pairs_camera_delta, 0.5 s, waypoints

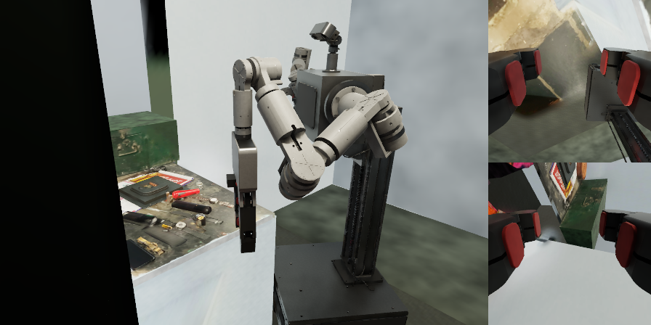R 119 -272 1751, -91 41 4, -40 -84 -37, 106. L 1 206 913, 1 94 35, -8 -35 93, 106. Camera 656, 0 -94 -34

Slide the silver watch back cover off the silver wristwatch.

R: position x=-8 y=+21 z=-2 rotation rx=-2.8 ry=-2.5 rz=-1.5
